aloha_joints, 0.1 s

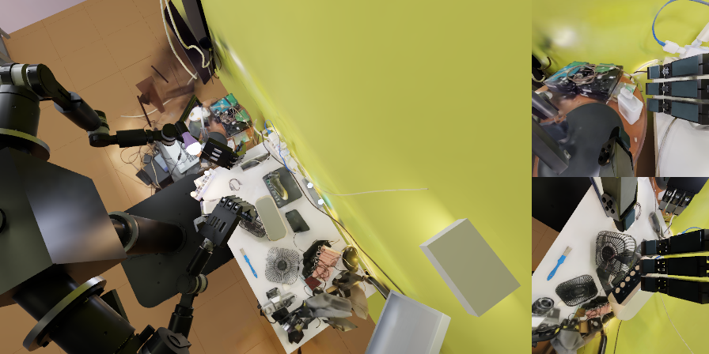R joints 79 -68 -115 -99 81 -19 -95, 336 -163 231, 20 -23 -95, -96 14 -24, 40, tips -110 -65 131, -108 -110 130, -83 -129 131, -61 -148 125. L joints -80 -81 -96 73 -89 -37 -26, 462 178 33, 42 61 -68, 88 -46 13, 65, tips -112 58 136, -123 131 137, -99 150 137, -75 171 130. Camera 393 -329 1278, 13 22 -97, 85 -52 0
[-1.395, -1.407, -1.684, 1.270, -1.558, -0.644, -0.457, 0.57, -0.112, 0.058, 0.136, -0.123, 0.131, 0.137, -0.099, 0.150, 0.137, -0.075, 0.171, 0.130, 1.385, -1.192, -2.004, -1.733, 1.413, -0.332, -1.659, 0.35, -0.110, -0.065, 0.131, -0.108, -0.110, 0.130, -0.083, -0.129, 0.131, -0.061, -0.148, 0.125]

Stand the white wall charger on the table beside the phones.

[-1.395, -1.407, -1.684, 1.270, -1.558, -0.644, -0.457, 0.56, -0.111, 0.058, 0.136, -0.123, 0.131, 0.137, -0.099, 0.151, 0.137, -0.075, 0.171, 0.130, 1.385, -1.192, -2.004, -1.733, 1.413, -0.332, -1.659, 0.34, -0.110, -0.065, 0.131, -0.107, -0.110, 0.130, -0.083, -0.128, 0.131, -0.061, -0.148, 0.125]
